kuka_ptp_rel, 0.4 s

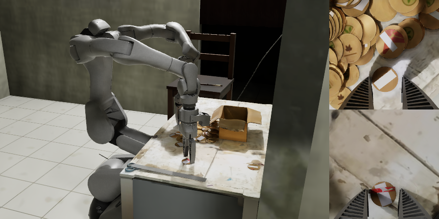R joints 21 -30 -128 -72 96 -65 16, 554 -231 23, 1 1 -100, 64 -77 0, 62. L joints -14 54 113 -111 -126 69 36, 397 199 15, 0 0 -100, -69 -72 1, 63. Camera 959 -1667 796, -32 88 -34, 94 34 0

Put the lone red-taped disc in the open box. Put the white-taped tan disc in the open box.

R: PTP_REL {A1 1.67, A2 1.74, A3 -4.64, A4 0.08, A5 3.23, A6 2.75, A7 0.20}
R: GRIP(63.1)
L: PTP_REL {A1 -1.83, A2 -0.64, A3 2.40, A4 -0.23, A5 0.93, A6 -1.48, A7 -1.62}
L: GRIP(63.3)
